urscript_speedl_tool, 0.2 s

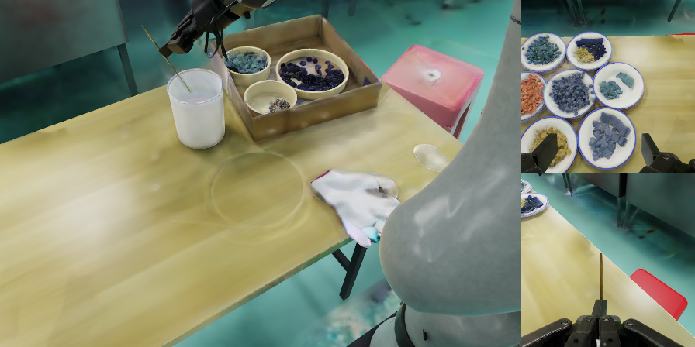R -180 496 736, -73 68 10, 14 1 99, 1. L -516 298 136, -25 87 42, 85 -1 53, 88. Camera 702, 0 76 65, 100 -1 0

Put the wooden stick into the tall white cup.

speedl(in_tool([-0.099, -0.001, 0.026, 0.00, 0.00, 0.00]), a=5) # right
rq_move(255) # right
speedl(in_tool([0.000, 0.000, 0.000, 0.00, 0.00, 0.00]), a=5) # left
rq_move(0) # left
